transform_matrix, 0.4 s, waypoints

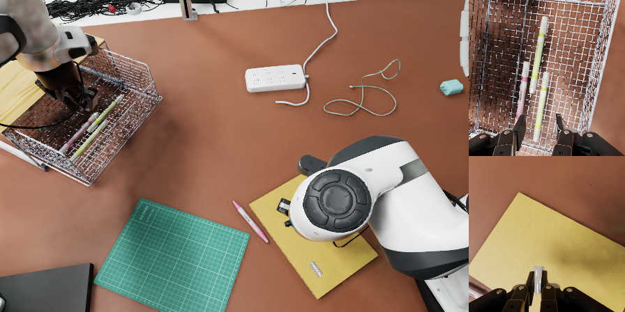R 76 -224 79, 27 -14 -95, -56 -82 -4, 12. L 407 273 156, 9 10 -99, -39 -91 -13, 40. Camera -133 -55 716, 53 -5 -85, -13 -99 -3
right matrix: 0.781 -0.565 0.267 0.076 -0.550 -0.824 -0.136 -0.224 0.297 -0.041 -0.954 0.079; gripper: 0.012
left matrix: 0.919 -0.385 0.088 0.407 -0.393 -0.914 0.103 0.273 0.041 -0.129 -0.991 0.156; gripper: 0.040

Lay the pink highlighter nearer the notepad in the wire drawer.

right matrix: 0.666 -0.644 0.377 0.237 -0.676 -0.734 -0.060 -0.243 0.315 -0.215 -0.924 0.146; gripper: 0.000
left matrix: 0.999 -0.033 0.036 0.297 -0.035 -0.998 0.060 0.130 0.034 -0.061 -0.998 0.154
